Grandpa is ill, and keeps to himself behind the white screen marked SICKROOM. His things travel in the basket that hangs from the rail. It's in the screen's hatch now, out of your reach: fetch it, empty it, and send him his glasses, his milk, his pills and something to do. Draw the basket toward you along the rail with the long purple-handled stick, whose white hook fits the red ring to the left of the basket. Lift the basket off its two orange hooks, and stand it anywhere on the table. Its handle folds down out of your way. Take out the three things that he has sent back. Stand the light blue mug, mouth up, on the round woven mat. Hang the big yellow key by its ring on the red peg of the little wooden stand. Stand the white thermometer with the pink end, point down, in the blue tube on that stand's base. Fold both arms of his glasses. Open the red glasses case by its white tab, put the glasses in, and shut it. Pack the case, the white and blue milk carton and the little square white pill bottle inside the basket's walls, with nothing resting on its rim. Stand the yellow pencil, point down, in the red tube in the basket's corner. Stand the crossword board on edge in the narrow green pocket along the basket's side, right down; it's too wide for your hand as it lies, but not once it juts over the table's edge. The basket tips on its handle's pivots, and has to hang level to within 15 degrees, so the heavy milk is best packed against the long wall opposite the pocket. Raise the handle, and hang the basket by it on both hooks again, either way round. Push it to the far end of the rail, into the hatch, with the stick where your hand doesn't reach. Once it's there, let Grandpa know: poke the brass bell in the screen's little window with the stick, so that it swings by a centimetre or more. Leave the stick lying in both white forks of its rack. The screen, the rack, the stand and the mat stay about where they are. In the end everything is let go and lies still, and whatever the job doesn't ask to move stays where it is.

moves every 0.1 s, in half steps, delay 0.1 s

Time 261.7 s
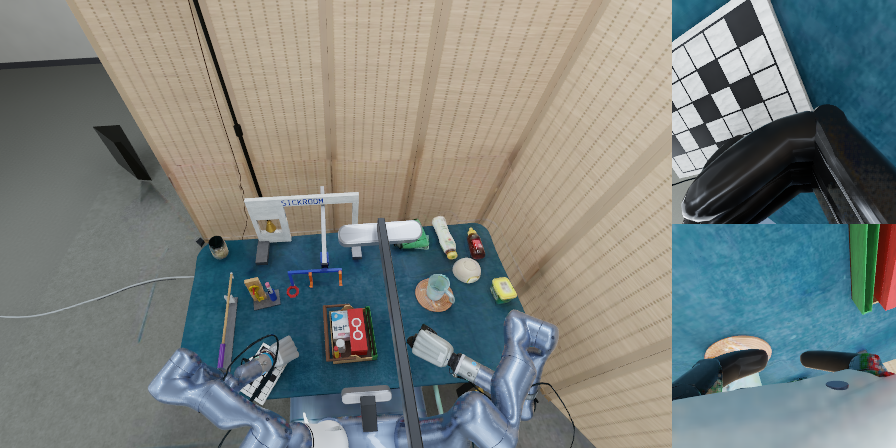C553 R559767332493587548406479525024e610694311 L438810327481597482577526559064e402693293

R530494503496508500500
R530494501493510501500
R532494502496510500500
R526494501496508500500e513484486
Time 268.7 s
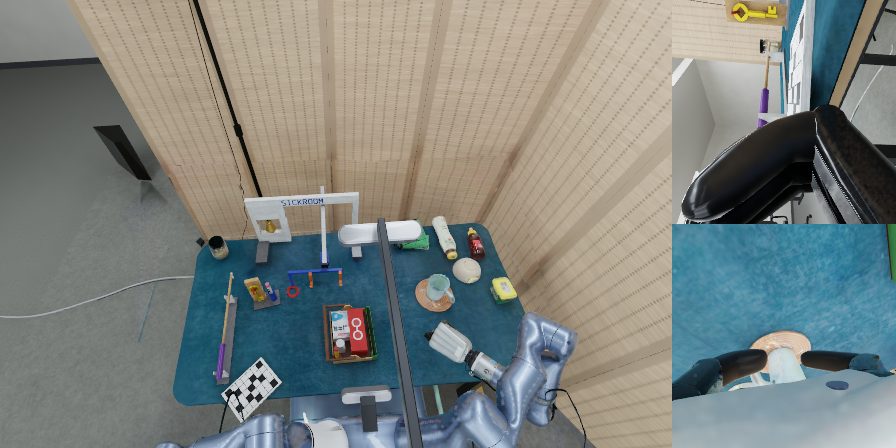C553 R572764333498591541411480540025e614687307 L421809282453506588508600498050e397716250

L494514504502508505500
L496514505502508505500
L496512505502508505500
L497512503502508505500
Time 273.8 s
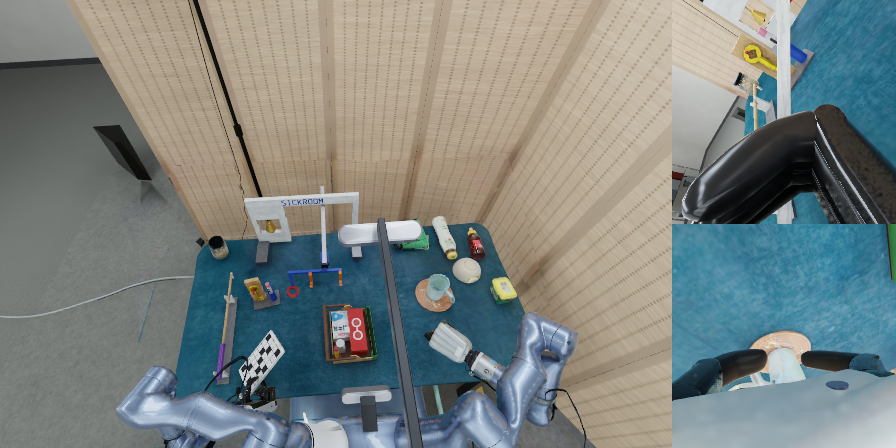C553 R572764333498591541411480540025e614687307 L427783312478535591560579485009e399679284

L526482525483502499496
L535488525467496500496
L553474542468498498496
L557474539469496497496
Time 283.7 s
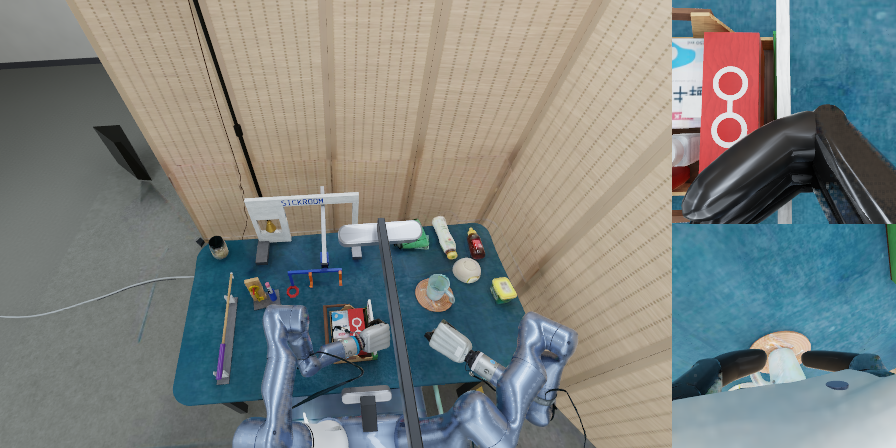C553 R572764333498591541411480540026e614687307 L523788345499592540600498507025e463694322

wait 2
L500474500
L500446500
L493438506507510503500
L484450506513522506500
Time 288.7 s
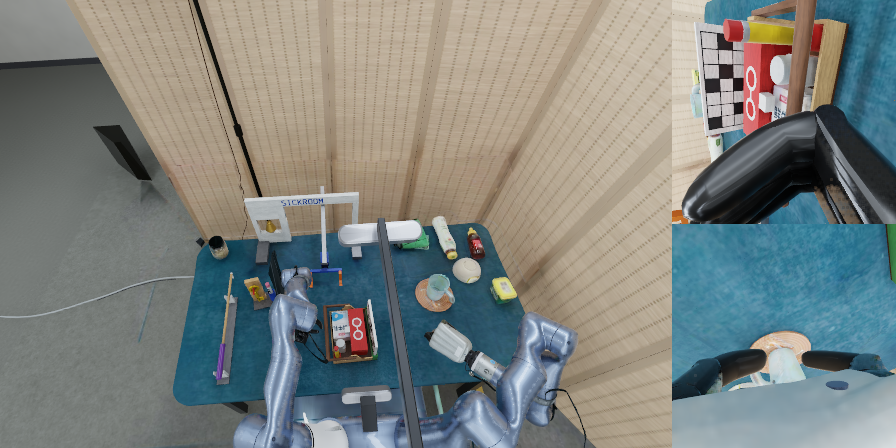C553 R572764333498591541411480540026e614687307 L473790349582556510445583488025e469684321

L492512503506512505500
L496508505505510503500
L497504501
hold
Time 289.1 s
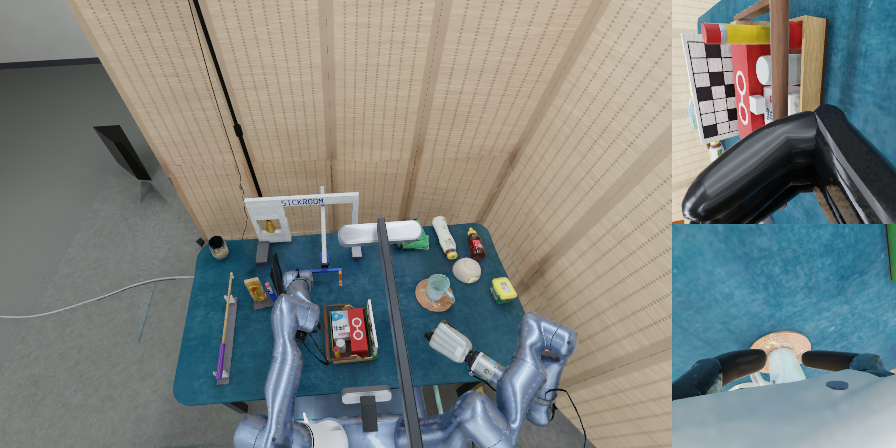C553 R572764333498591541411480540026e614687307 L472792350582557506443582496025e471684321

hold
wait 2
L519514502
L539526502
L550532501
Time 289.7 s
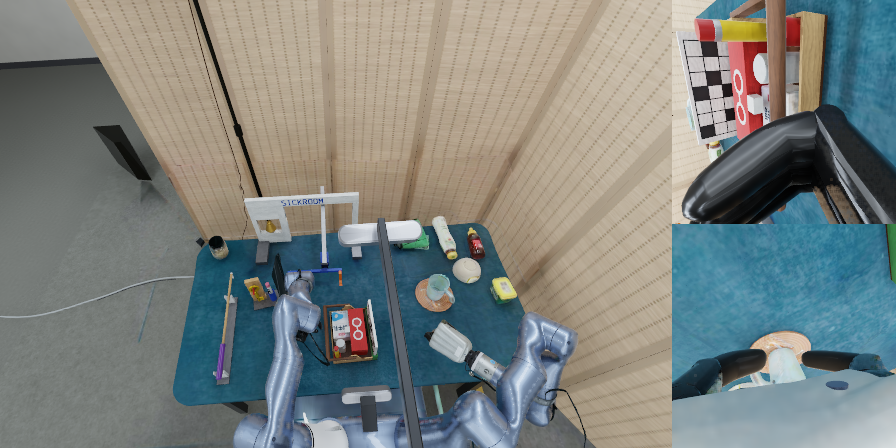C553 R572764333498591541411480540026e614687307 L475795350582558507443582496025e472687320

L549532503
L533522500
L520514496
L507506499499500502479
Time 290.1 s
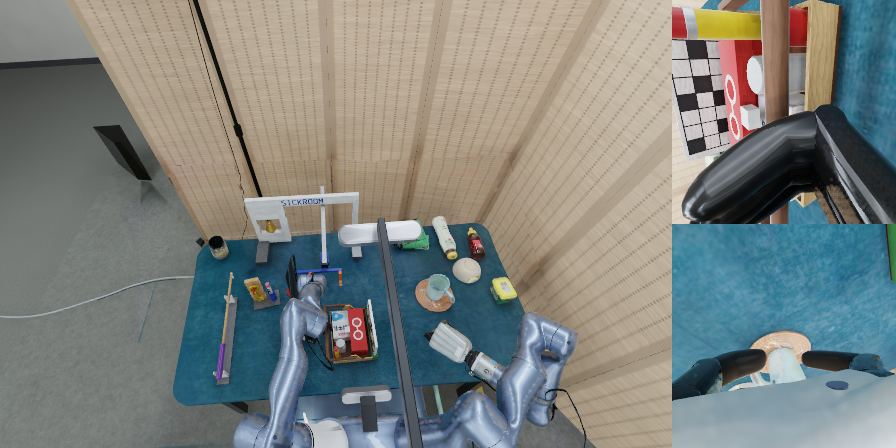C553 R572764333498591541411480540026e614687307 L482799351582557506443582496025e475692320

L503502499499500502479
L500500500500500500493
hold
hold
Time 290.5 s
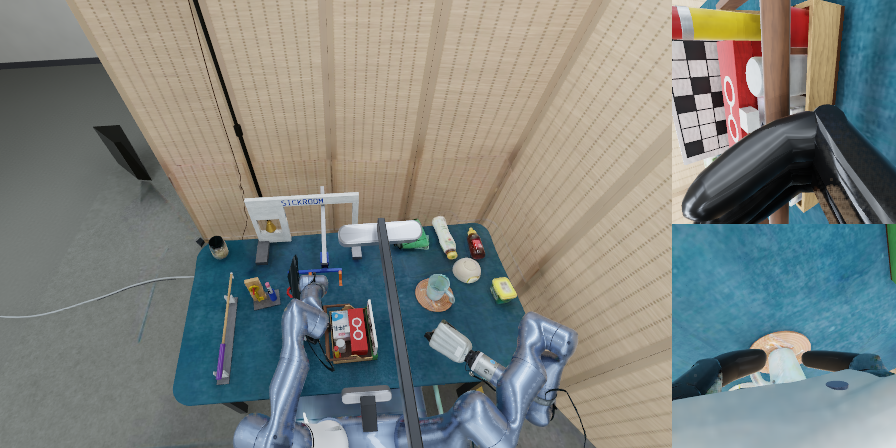C553 R572764333498591541411480540026e614687307 L483800351582557506443582496007e476691320

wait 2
L506476501499500497500
L514450502501500494500
L524440505502500492500
L531442505502498490500
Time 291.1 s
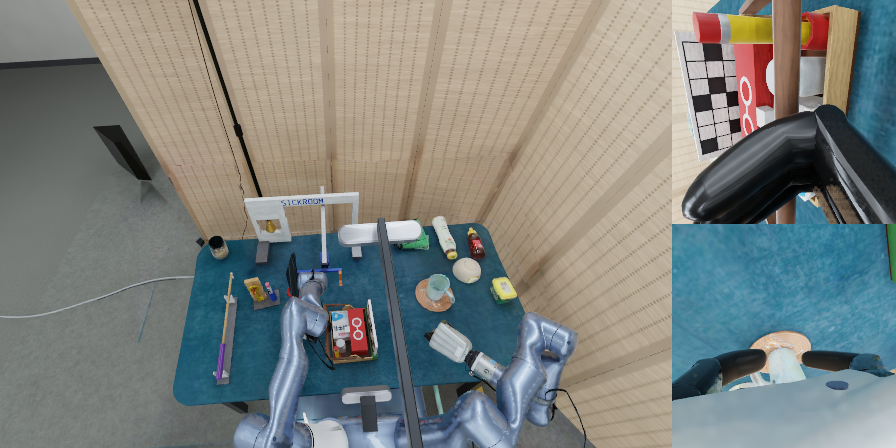C553 R572764333498591541411480540026e614687307 L485792351583555506445583496007e476687319

L538446504501500489500
L541448506500500491500
L548454505502500492500
L553460505502500492500
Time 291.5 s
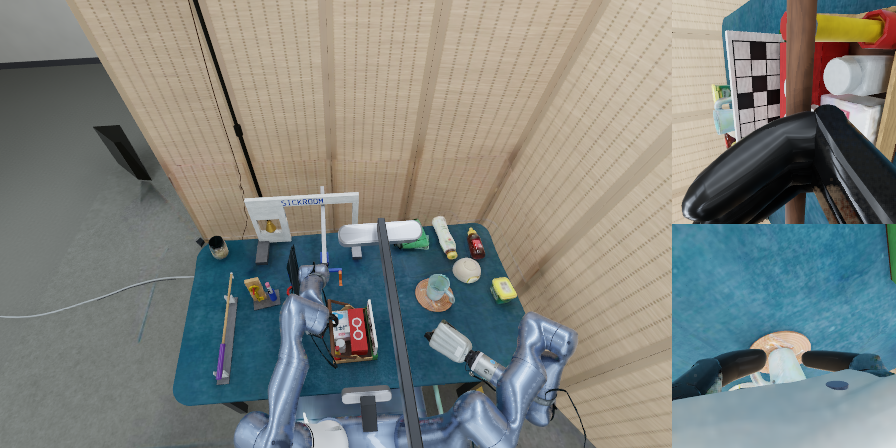C553 R572764333498591541411480540026e614687307 L492782352586550507450587496007e477680318

L556468504500500491500
L562472504501500489500
L564482505501500489500
L558490503500500491500
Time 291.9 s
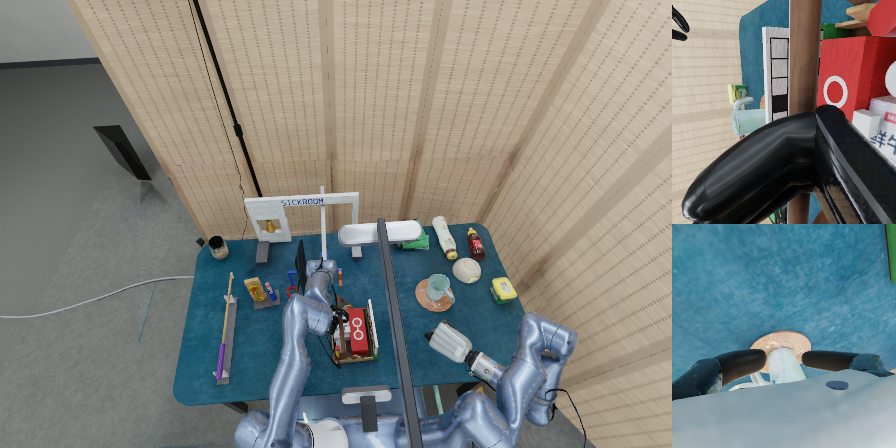C553 R572764333498591541411480540026e614687307 L503777353589545507455589497007e479678317

L542496500501500494500
L523496497500500496522
L507498499500500500522
L503500499500500500512
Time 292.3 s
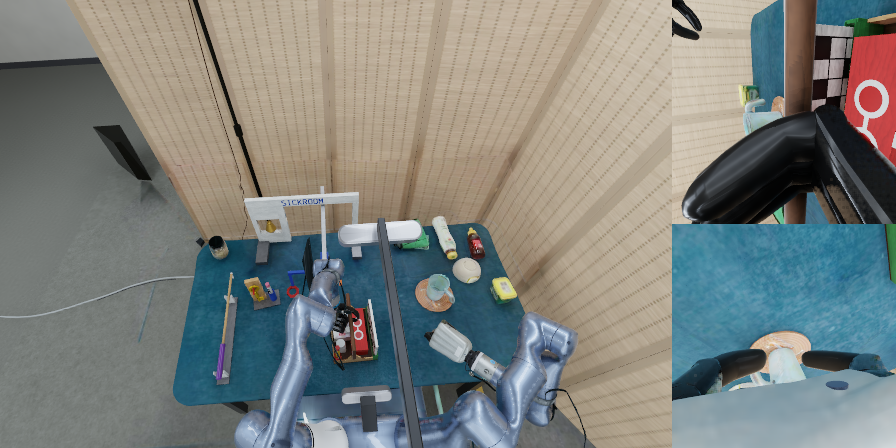C553 R572764333498591541411480540026e614687307 L509776353590542507458591497019e480679316

L503502499500500500505
hold
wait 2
L489498499
L481496498
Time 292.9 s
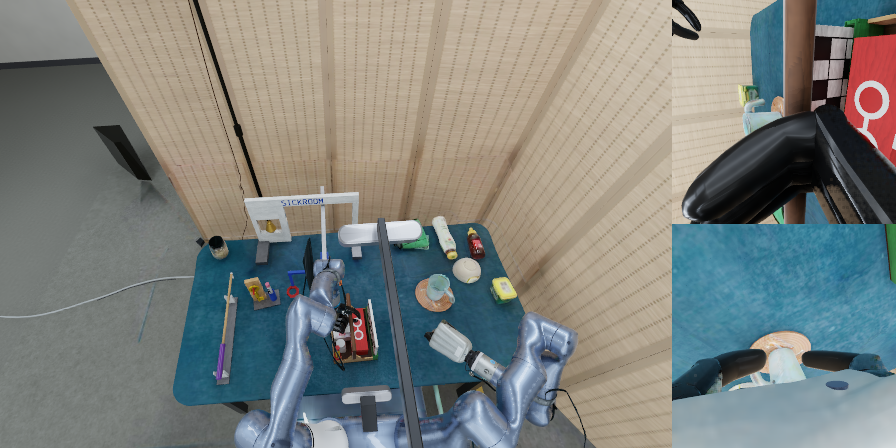C553 R572764333498591541411480540026e614687307 L508776352590543507457590497021e480678316

L478494501
L486498502
L486498502
L485498500
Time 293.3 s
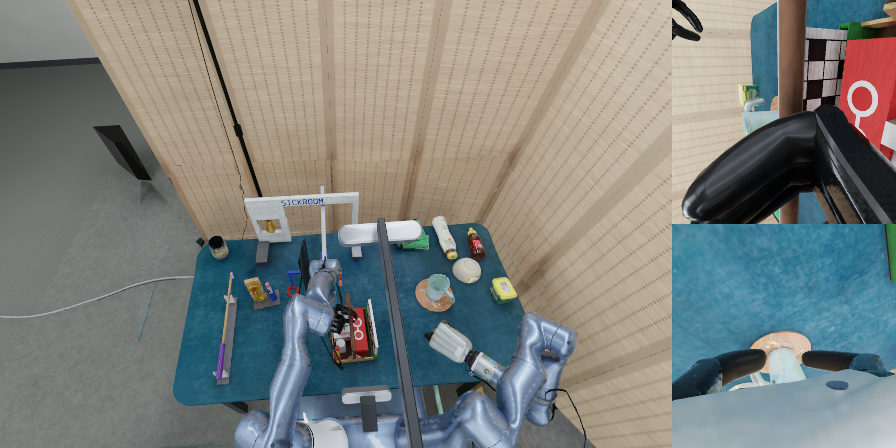C553 R572764333498591541411480540026e614687307 L506776352590542507458591496021e479677316

L482496501
L481496502
L483498503
L488500501
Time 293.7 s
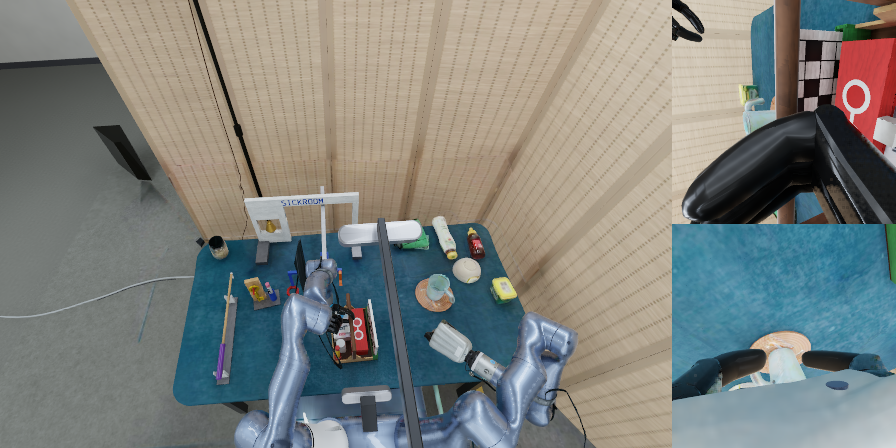C553 R572764333498591541411480540026e614687307 L503775352590542507458591496021e478676317

L495498502
L497498503
L495498502
L496500500
hold
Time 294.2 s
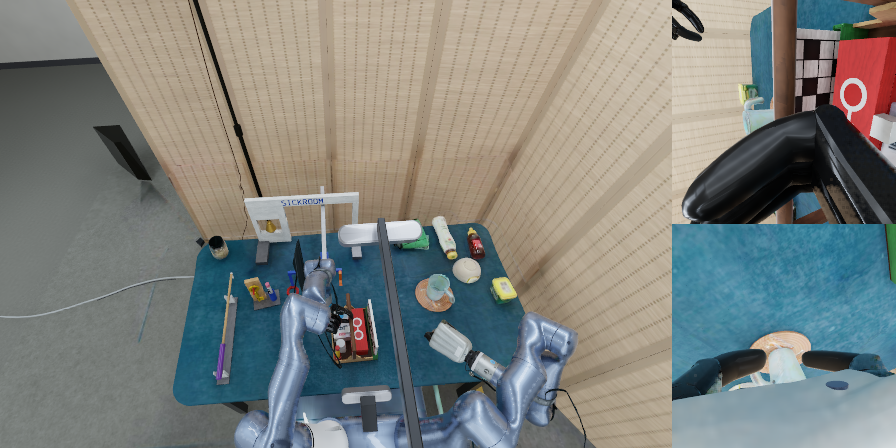C553 R572764333498591541411480540026e614687307 L502775352590542507458591497021e478676317

hold
hold
L499500502500500500475
L499500502500500500475
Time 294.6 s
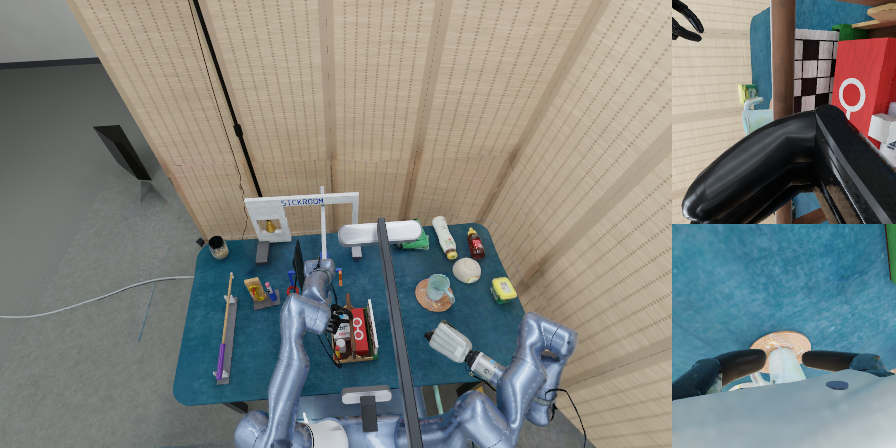C553 R572764333498591541411480540026e614687307 L502775352590542507458591497018e478676317

L500500500500500500490
L500500500500500500490
L500500500500500500490
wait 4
L500484500
L500468500
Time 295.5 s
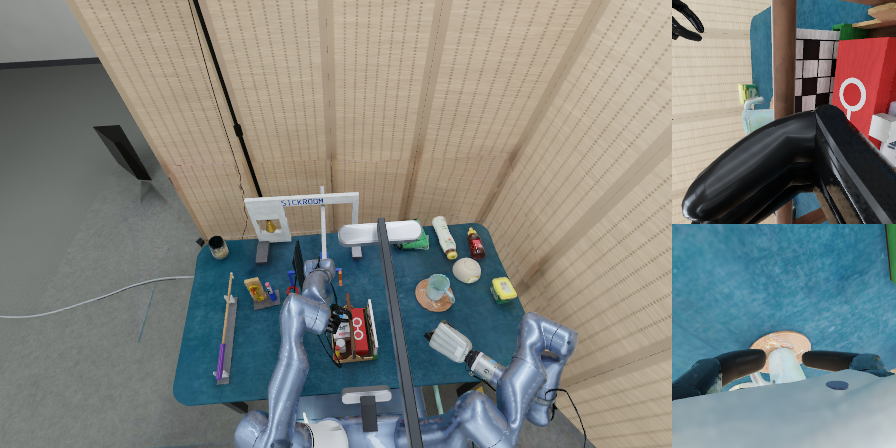C553 R572764333498591541411480540027e614687307 L502775352590543507457590496014e478675316

L499460502501488498490
L499460506501476498490
L497474505501468498490
L498484508503464497490
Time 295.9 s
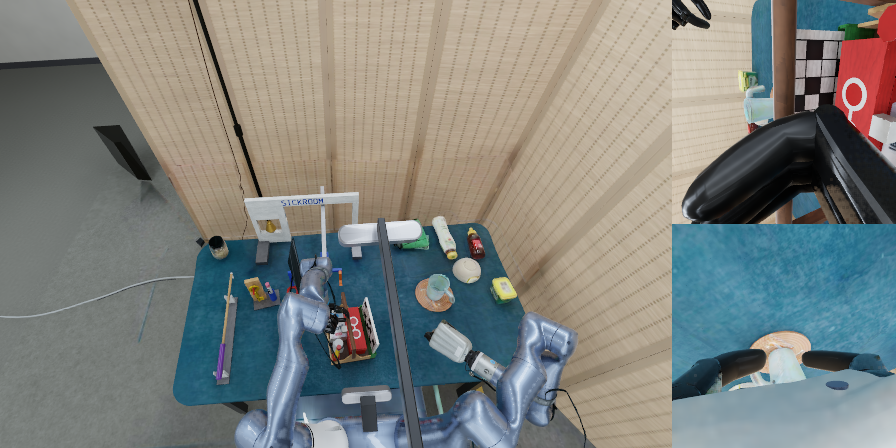C553 R572764333498591541411480540027e614687307 L499769352587544520457590489014e478669314

L497490507503462497490
L495488511503462497490
L493490515503462497490
L492490516503462497490
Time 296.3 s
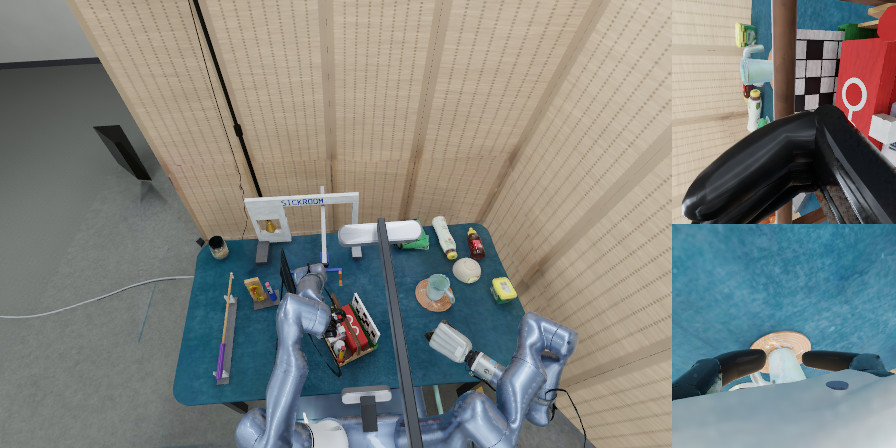C553 R572764333498591541411480540027e614687307 L496769352578544544462590478014e478663311

L490490517503462497490
L489490519503462497490
L487492523503462497490
L486492526503462497490
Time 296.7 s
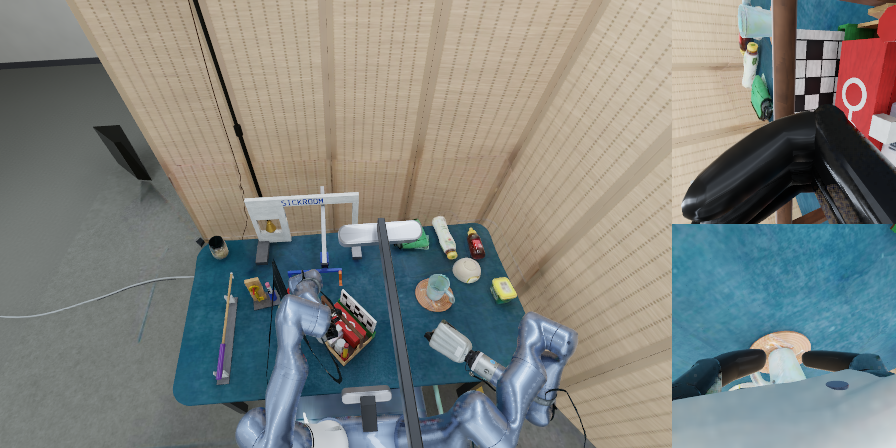C553 R572764333498591541411480540027e614687307 L492769354562544565469590469014e479661309

L485492528503462499490
L484492530503462499490
L485492533503464497490
L482494534503464499490
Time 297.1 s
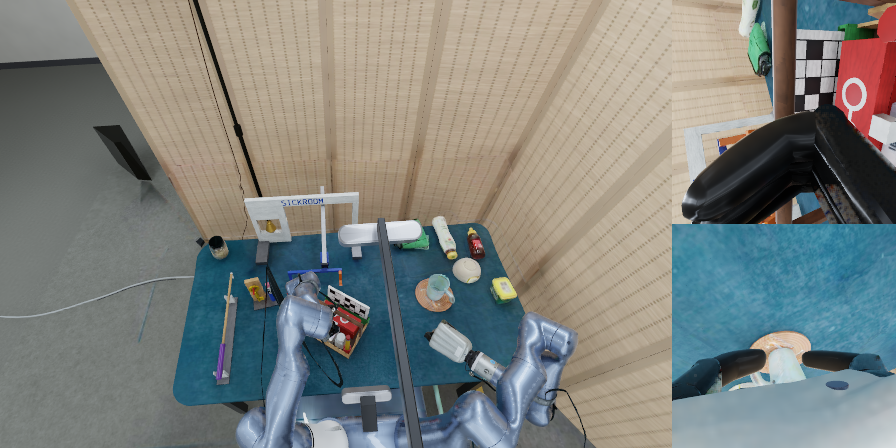C553 R572764333498591541411480540027e614687307 L487769359542544580480590461014e480660308

L482494538503462499490
L485494542503464499490
L491492544503466497490
L492492541503472497490
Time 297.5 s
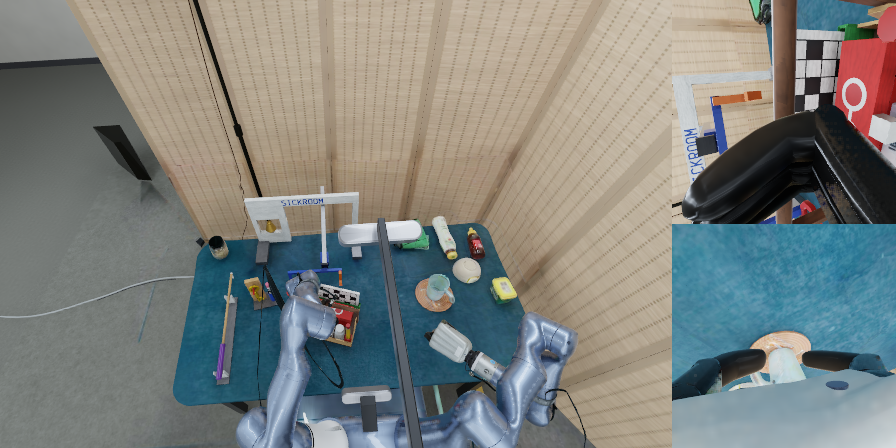C553 R572764333498591541411480540027e614687307 L483769366518544588491590457014e481662309

L493492534503478499490
L497494521503488499490
L498494519503492499490
L499494522501488498490
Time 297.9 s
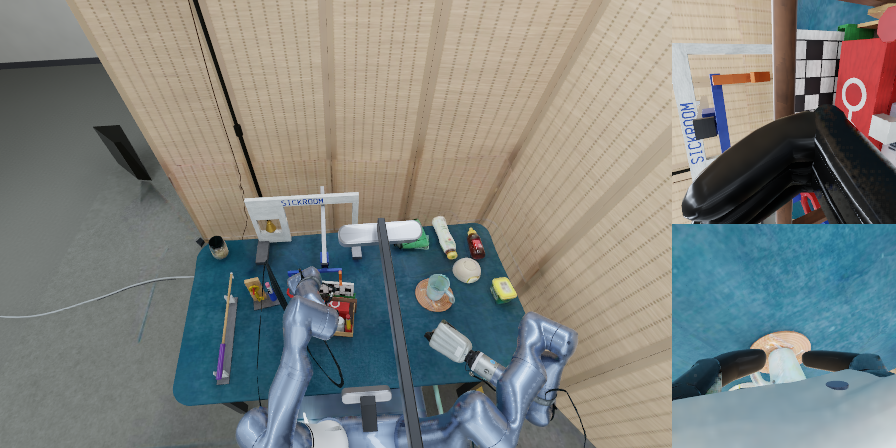C553 R572764333498591541411480540027e614687307 L481769370508543590495590457014e482664309

L498492523503488499490
L499492522503490499490
L497494521503490499490
L497494521503490499490
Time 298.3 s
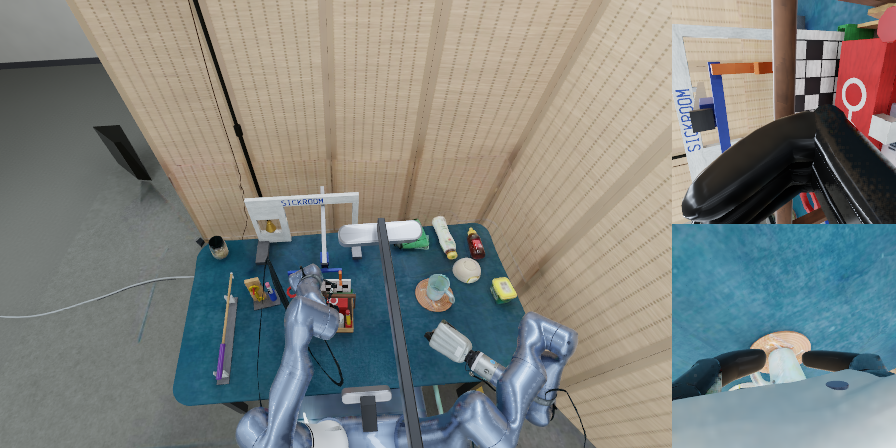C553 R572764333498591541411480540027e614687307 L480769373500544590499590456014e483665310

L498494519503492499490
L502492514
L505492509
L503494508
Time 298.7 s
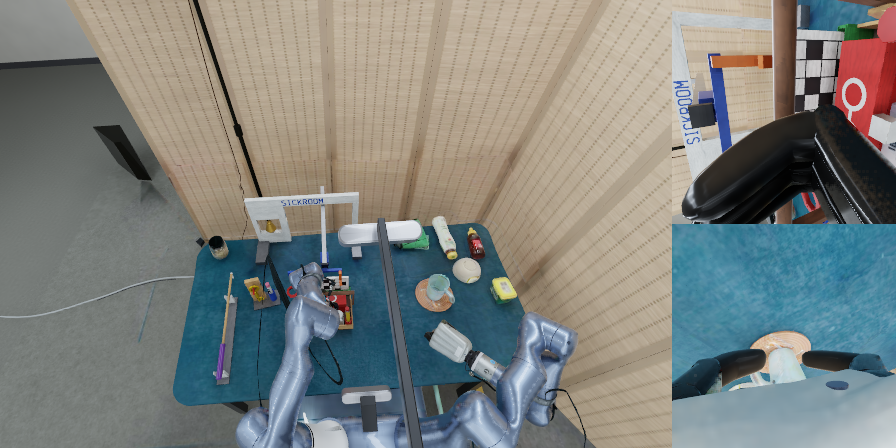C553 R572764333498591541411480540027e614687307 L479769374497544590501590456014e483666310

L505494509
L505492509
L505492509
L504494506
L502496505
L500496504
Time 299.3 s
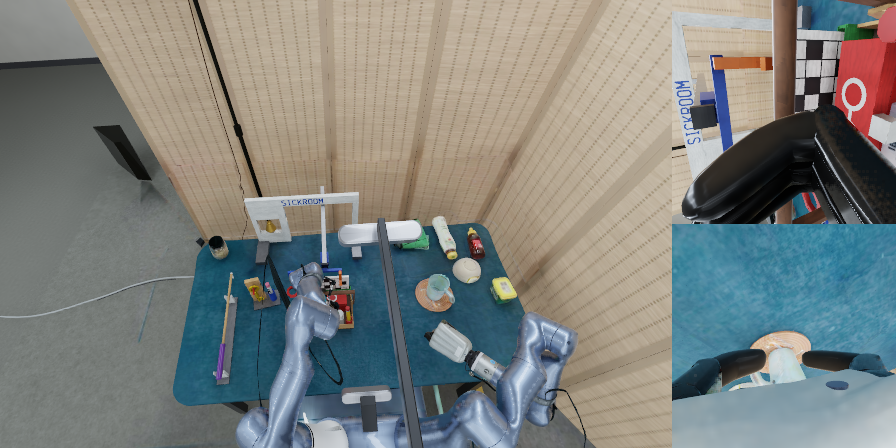C553 R572764333498591541411480540027e614687307 L480768375497543590501590457014e483666310

L501496503
hold
hold
hold
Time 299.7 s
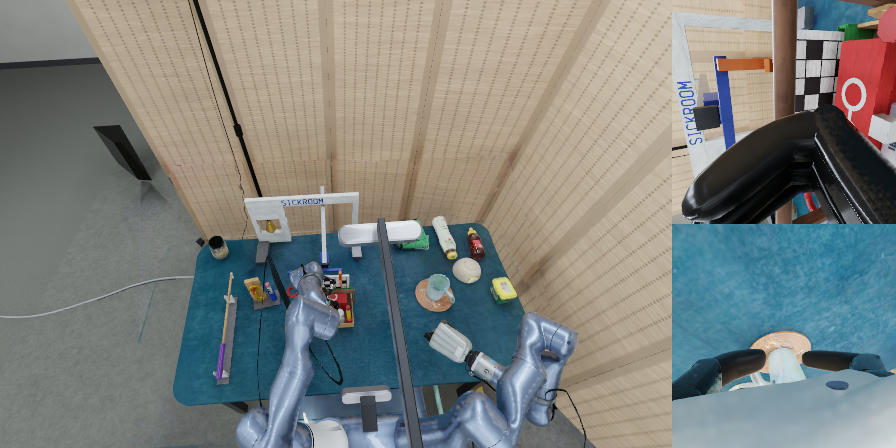C553 R572764333498591541411480540027e614687307 L480768375497543590501590457014e483666310

hold
L498488508
L499476517
L499476526
L496484529
L495496531
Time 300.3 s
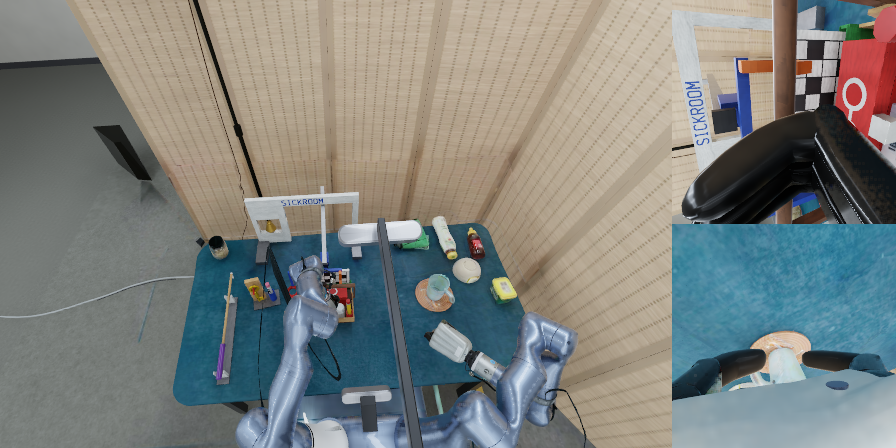C553 R572764333498591541411480540027e614687307 L480763380496542591502591458014e482666311

L496504529
L496506514
L498510510
L498516514
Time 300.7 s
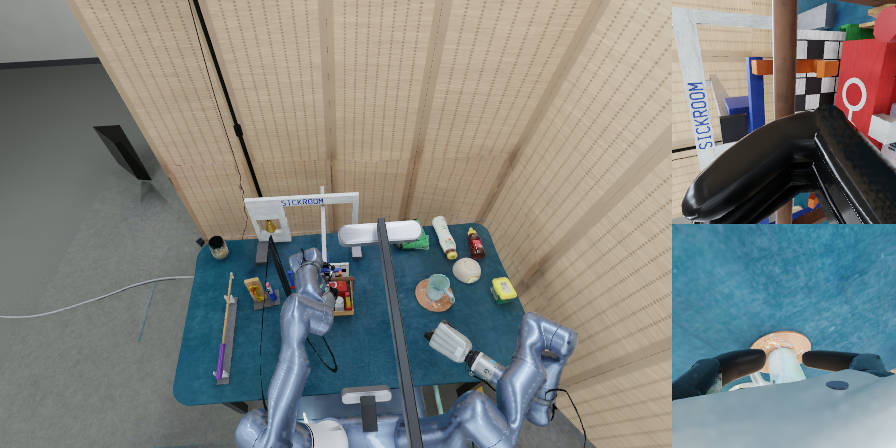C553 R572764333498591541411480540027e614687307 L480763385496542591502591458014e479670314

L497512512
L497514501
L499518497
L499520497
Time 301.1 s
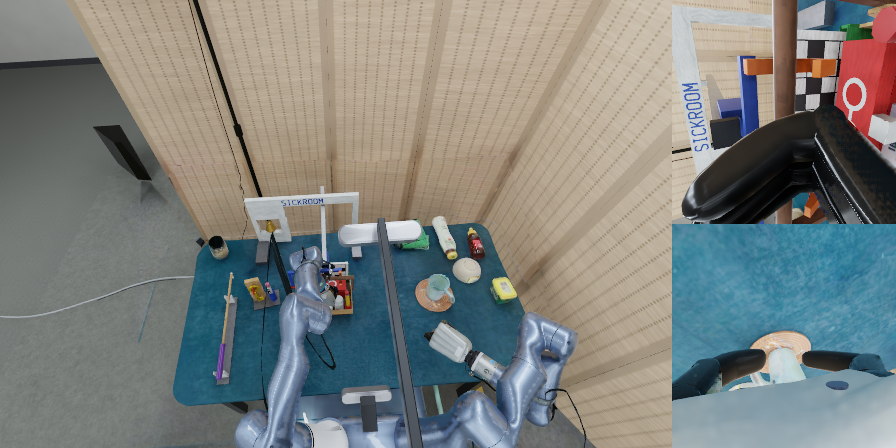C553 R572764333498591541411480540027e614687307 L479766387496543590501590457014e478673315

L501512498
L503512499
L503516497
L503514497
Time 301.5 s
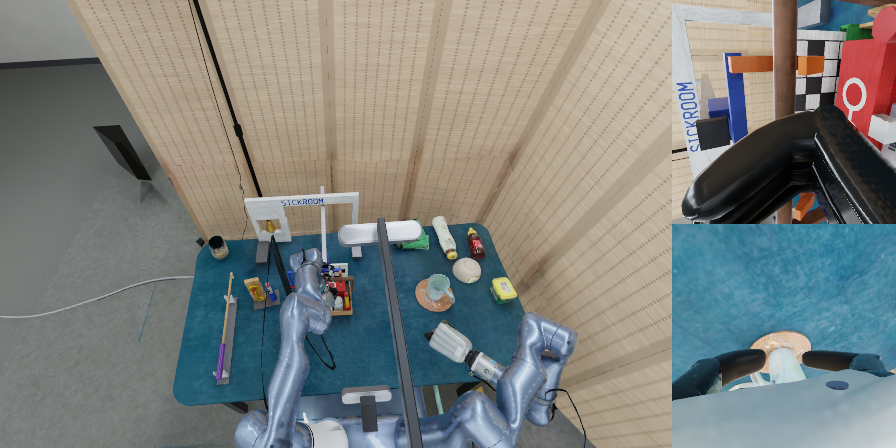C553 R572764333498591541411480540027e614687307 L479767387496542590501591458014e478674316

L503508499500500500514
L501506498500500500507
L501504498
L503504497
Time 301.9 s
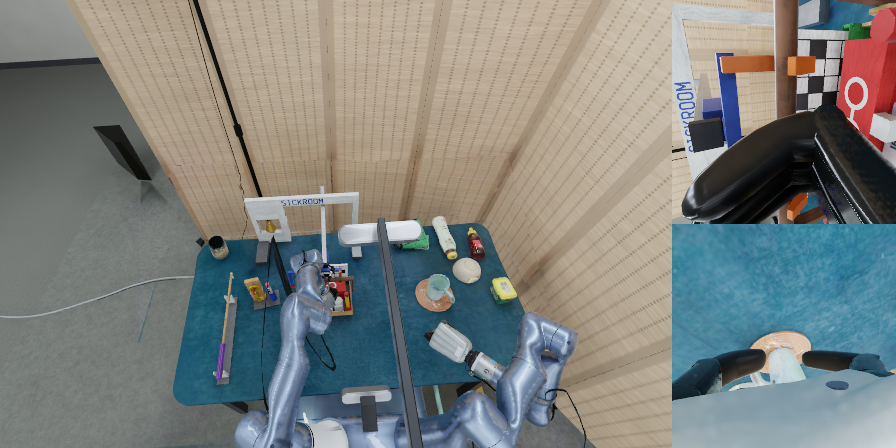C553 R572764333498591541411480540027e614687307 L479768387496542591502591458015e478674316

L503504497
L502504496
L502504496498500499518
L502504496498500499518
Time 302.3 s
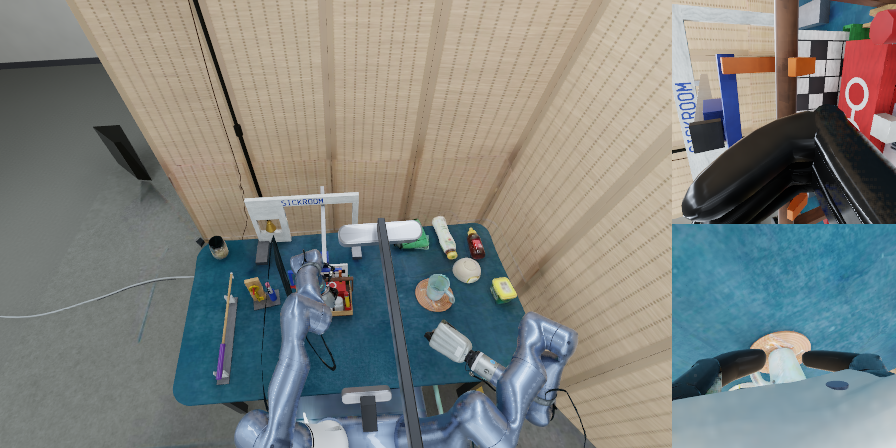C553 R572764333498591541411480540027e614687307 L479768388496542591501591459020e478674316

L500506496497500501510
L496506494
L497504497
L497502497
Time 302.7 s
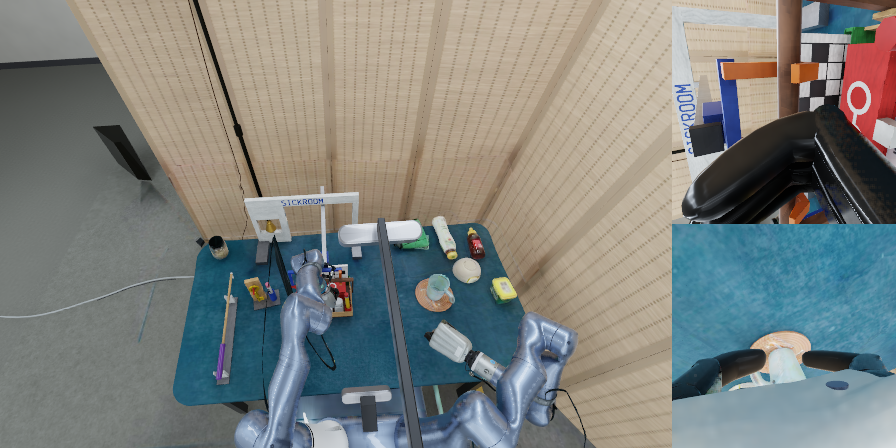C553 R572764333498591541411480540027e614687307 L480768387496542591502591458027e478675316

hold
hold
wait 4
L502488477
L503478451
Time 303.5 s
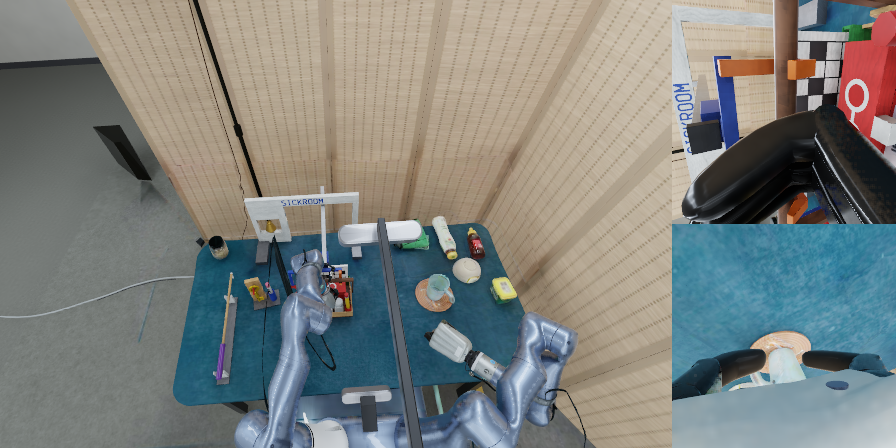C553 R572764333498591541411480540027e614687307 L479768385496543590501590457027e479672315

L488474446502492496510
L470478451502482492510
L474486470503486495506
L469498481503484495511
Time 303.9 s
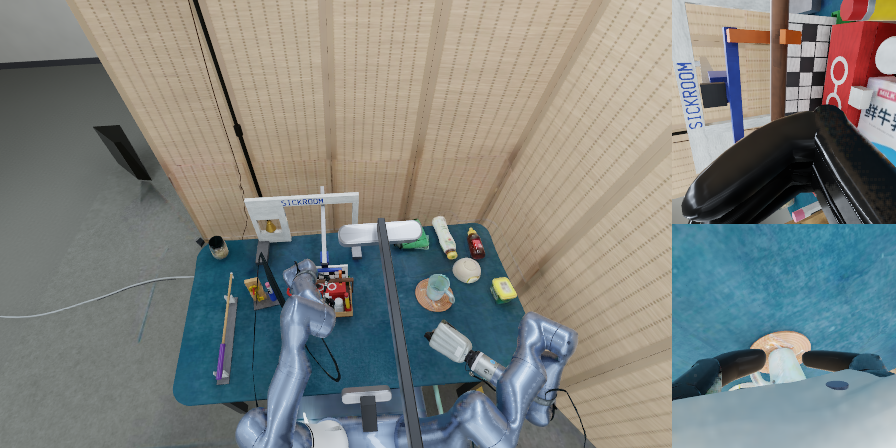C553 R572764333498591541411480540027e614687307 L474765374490543590506590457033e480663310

L451506477501476494511
L445510477499476493507
L447512478500476491506
L441518475502474492505
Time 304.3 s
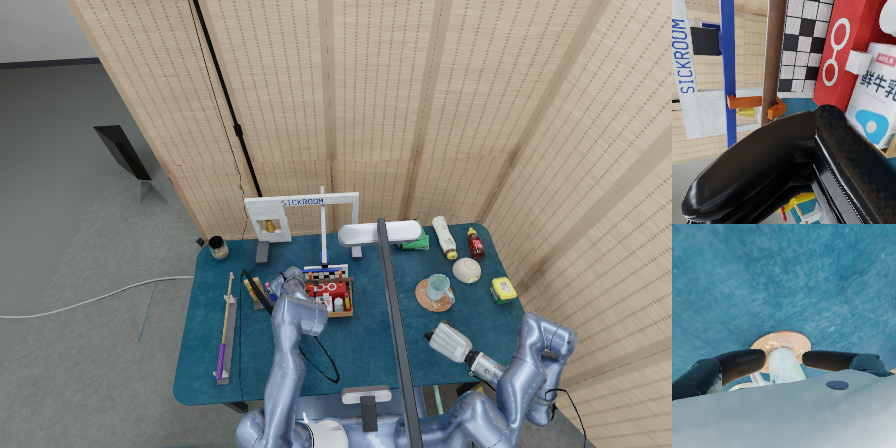C553 R572764333498591541411480540027e614687307 L465766370479544587515590459041e476660310

L442520473501474494500
L444520474499474493500
L443522476500474491500
L441524475502474492500
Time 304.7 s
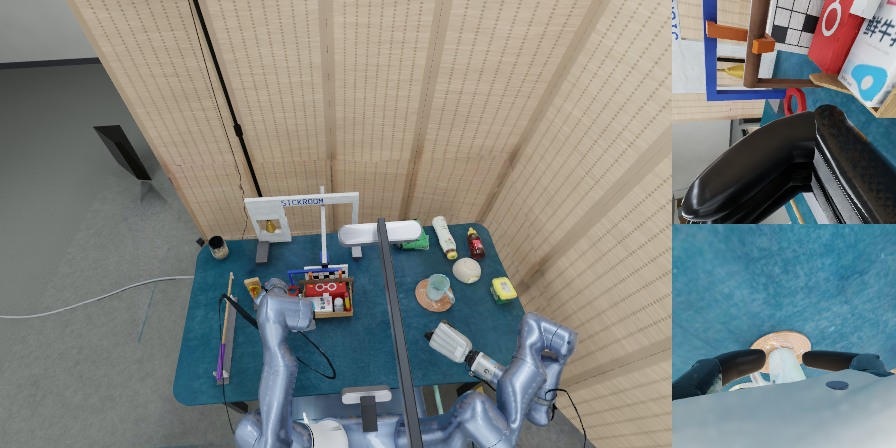C553 R572764333498591541411480540027e614687307 L453771364466546582527589462043e468659312

L440522472501472494500
L440522472499472493500
L441522475499474493500
L440524472501474494500
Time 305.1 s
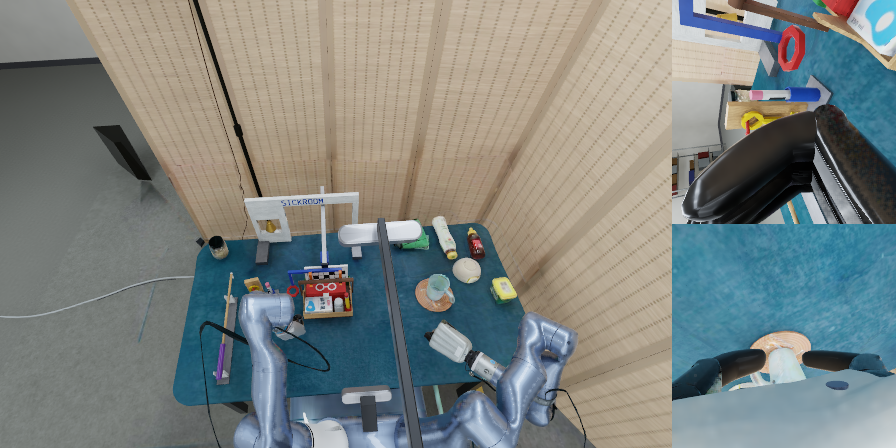C553 R572764333498591541411480540027e614687307 L440776358454548575537587468043e458660314

L438524471502474492500
L438522471500472491500
L440522472499472493500
L443524471499474493500
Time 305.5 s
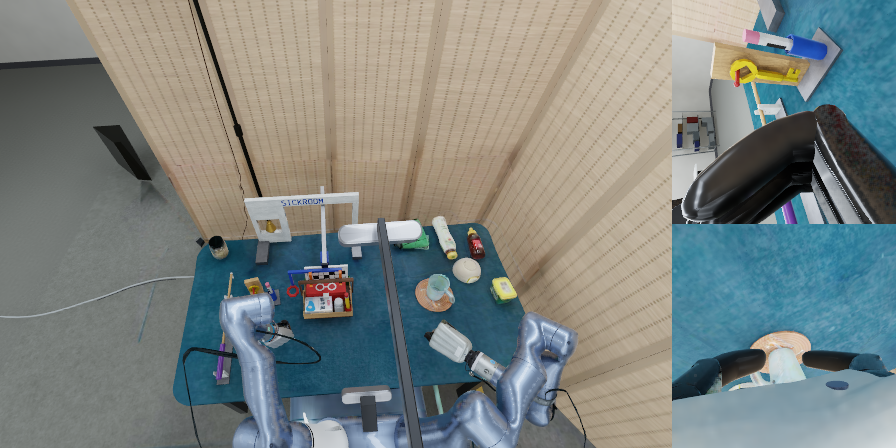C553 R572764333498591541411480540027e614687307 L426781352442551563548585476043e446664315

L442522473501474494500
L439522474501474494500
L440522472502474492500
L440522472502474492500
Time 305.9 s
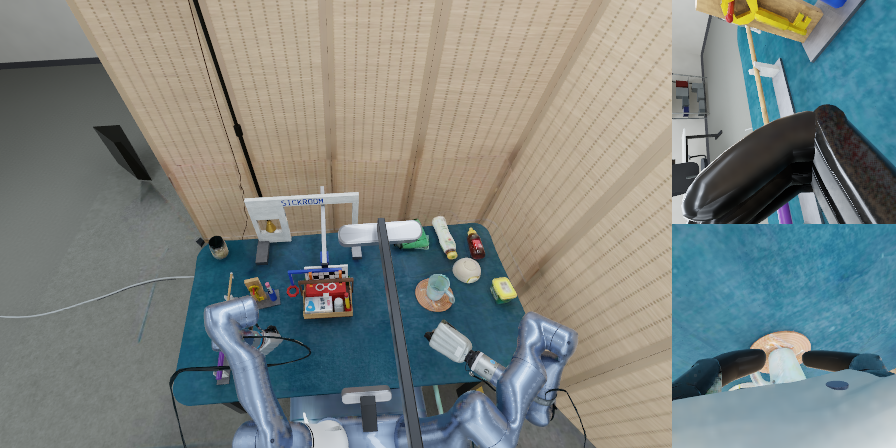C553 R572764333498591541411480540027e614687307 L414787345434554552555582485043e436668314

L442522473501474494500
L442522473499474493500
L446520473499476493500
L466514482500488496500
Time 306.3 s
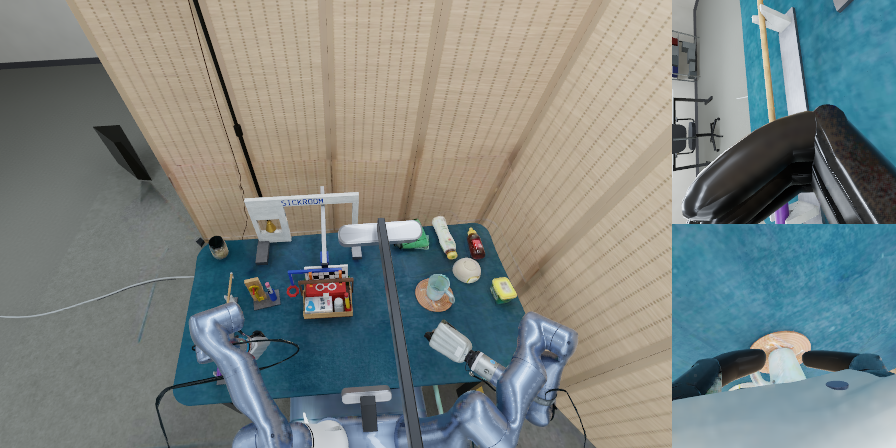C553 R572764333498591541411480540027e614687307 L403790341428557541560580495043e429673313

L474512486499488497500
L474512486500488496500
L474510486502488496500
L479510488501490498500
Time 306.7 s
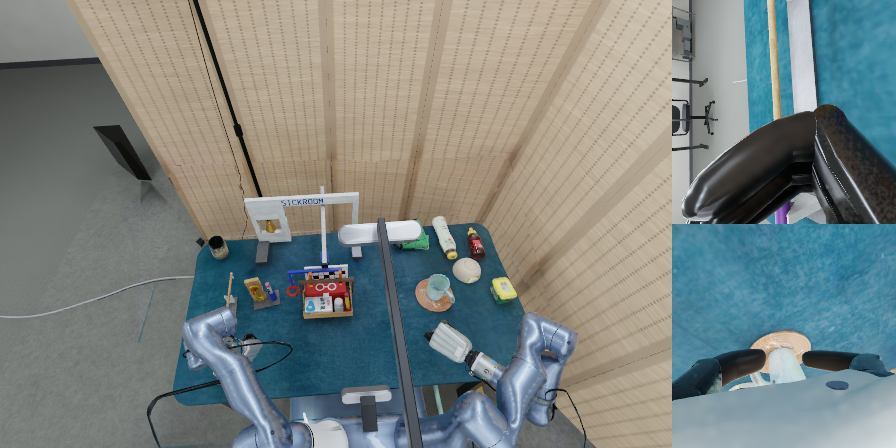C553 R572764333498591541411480540027e614687307 L396793337426559533563578500043e424676312

L485508493501492498500
L487506494501494498500
L488504492501494498500
L489504495499494497500
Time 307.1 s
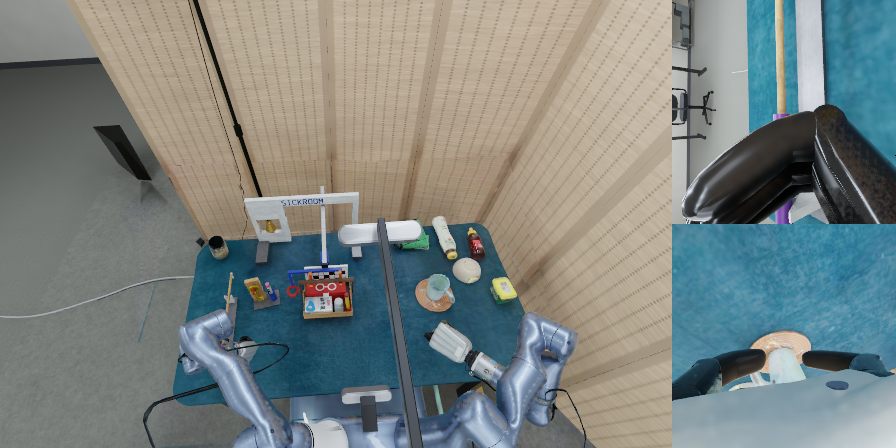C553 R572764333498591541411480540027e614687307 L393794335426559531563578503043e422678311

L489506495499494497500
L489506495501496498500
L494504495
L498500499
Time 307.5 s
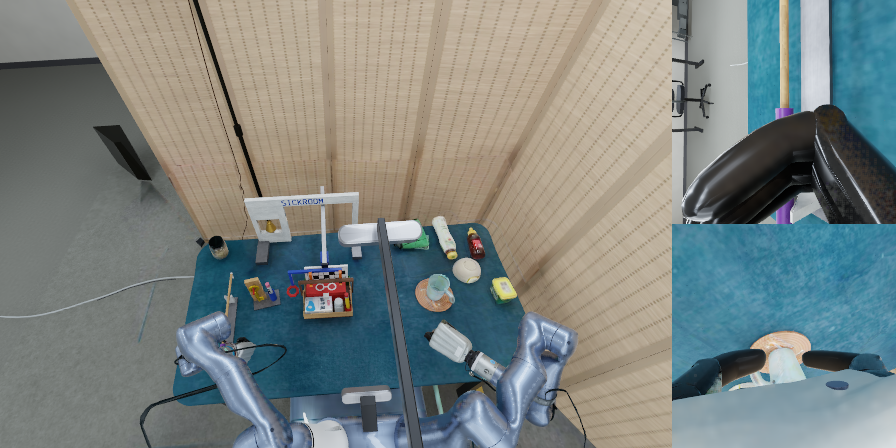C553 R572764333498591541411480540027e614687307 L391795334425560528564577505043e420679310

hold
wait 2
L489508504
L478518510
L485514504
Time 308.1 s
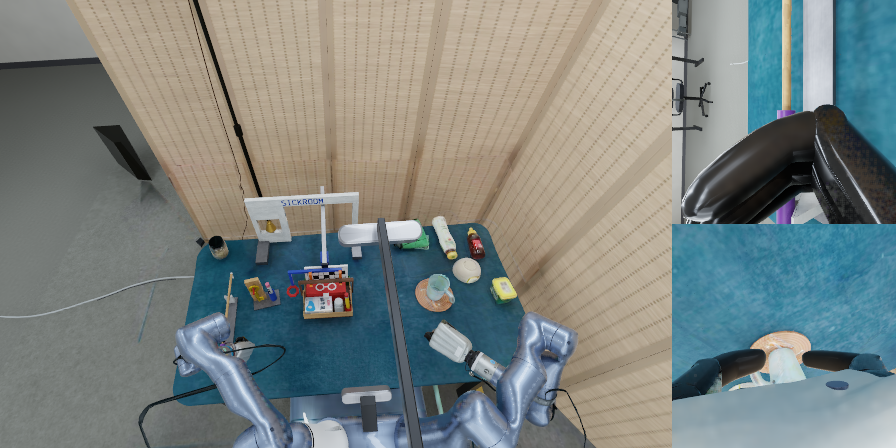C553 R572764333498591541411480540027e614687307 L389797336425560527564577506043e419681310

L490514502
L487514505
L485514504
L493508501
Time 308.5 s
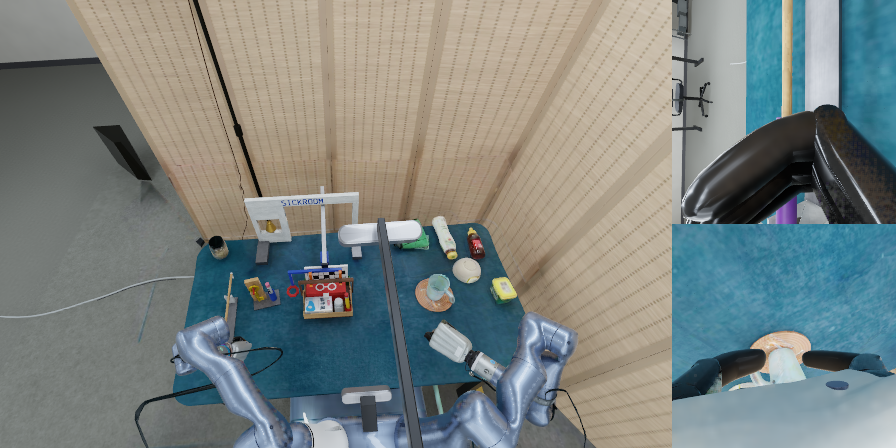C553 R572764333498591541411480540027e614687307 L386799337425560528564577506043e418685310

L496508500
L492510503
L490510502
L490510502
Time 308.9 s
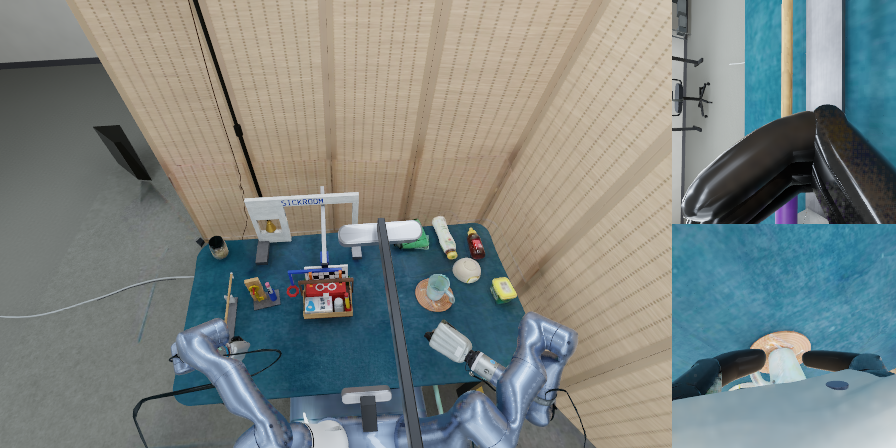C553 R572764333498591541411480540027e614687307 L384801337425560528564577506043e417687309

L490510502
L496506500500500500478
L501504498500500500478
L501502498500500500492
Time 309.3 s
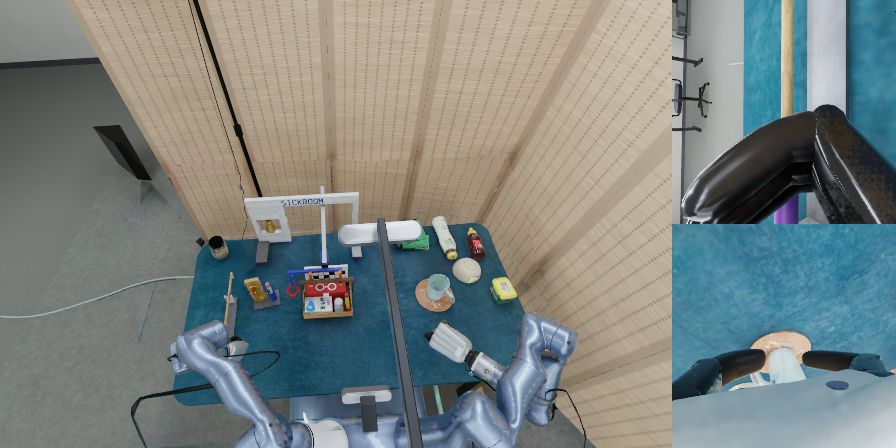C553 R572764333498591541411480540027e614687307 L383802338425560528564577506032e416689309

hold
hold
hold
hold
L500500500500500500475
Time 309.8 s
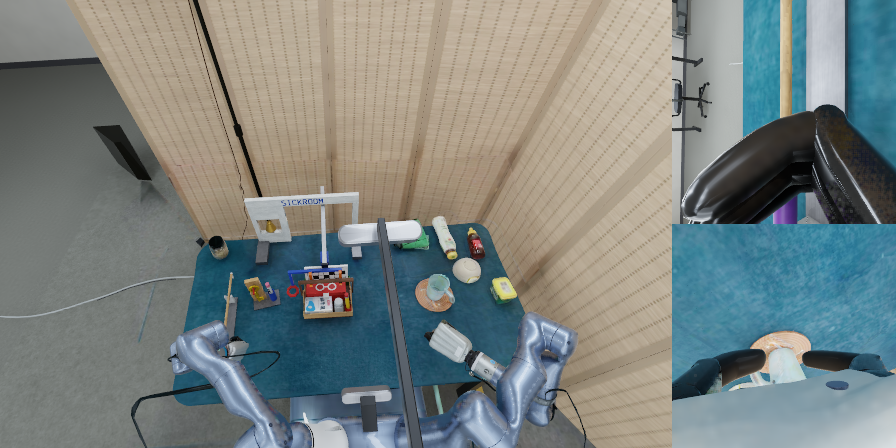C553 R572764333498591541411480540027e614687307 L383802337425560528564577506027e416689309

L500500500500500500475
L500500500500500500488
L500500500500500500487
L500500500500500500487
